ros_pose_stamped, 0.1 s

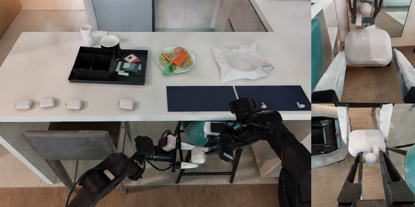R 338 -168 80, 4 60 -80, 100 -7 0, 23. L 338 -132 30, -6 -100 7, -100 7 2, 60. Camera 1 2 749, 62 1 -79, 4 -100 1
right_pose: {position: {x: 0.3382, y: -0.1677, z: 0.0801}, orientation: {x: -0.695, y: -0.645, z: -0.232, w: 0.216}}
right_gripper: {position: 0.0234}
left_pose: {position: {x: 0.3378, y: -0.1322, z: 0.0295}, orientation: {x: 0.473, y: -0.493, z: 0.493, w: 0.538}}
left_gripper: {position: 0.0596}

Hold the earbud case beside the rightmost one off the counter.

right_pose: {position: {x: 0.3379, y: -0.1791, z: 0.0732}, orientation: {x: -0.699, y: -0.643, z: -0.225, w: 0.219}}
right_gripper: {position: 0.0000}
left_pose: {position: {x: 0.3376, y: -0.1324, z: 0.0292}, orientation: {x: 0.473, y: -0.493, z: 0.493, w: 0.538}}
left_gripper: {position: 0.0192}
